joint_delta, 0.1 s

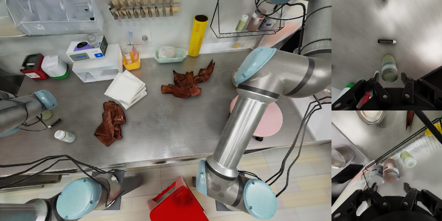R joints 69 -39 29 -112 -95 6, 920 -539 332, 46 -28 -84, 48 87 -2, 87. L joints 122 -77 123 -159 -83 -16, 391 746 104, 27 32 -91, -76 65 0, 73. Camera 77 10 746, 43 1 -90, 1 -100 0

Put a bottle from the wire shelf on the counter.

R500500500500500500501 L500506503491500500487
